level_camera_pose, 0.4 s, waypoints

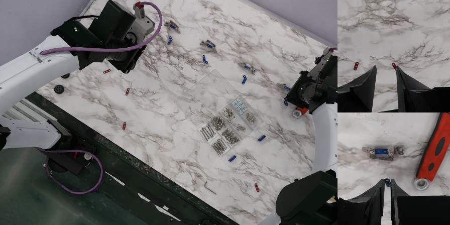R 403 723 191, 21 88 41, 87 2 -49, 9. L -125 647 282, 31 89 34, 74 0 -68, 29. Camera 770, -1 98 19, 100 1 0
R601681298521588541587502451009 L469662320531589534574500432029

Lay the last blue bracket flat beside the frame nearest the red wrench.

R600686298522589540586501450000 L469662320531589534574500432030
